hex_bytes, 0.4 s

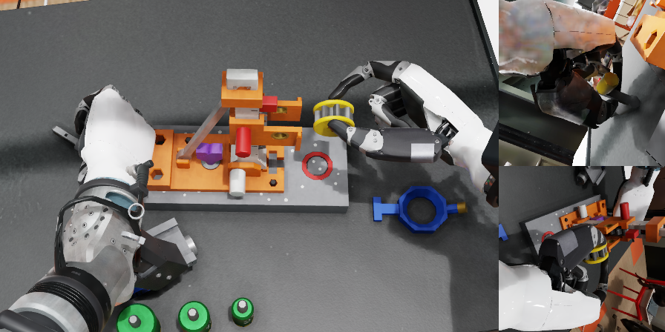R 81 607 315, -98 17 3, 3 -1 100, 21, tips 11 85 182, 0 122 181, -11 82 116, -28 85 117, -46 87 119. L -175 742 334, -56 76 34, -53 -1 -85, 10, tips 6 -88 181, -4 -117 177, -16 -83 118, -33 -83 117, -51 -87 118. Camera 769, 0 92 39, 100 0 0

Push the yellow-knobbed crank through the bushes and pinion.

800800800800800800FFF80080080080080080080080080080080080080080080076C80A75B7F78037FAFFF800800800800800800800800800800800800800800800
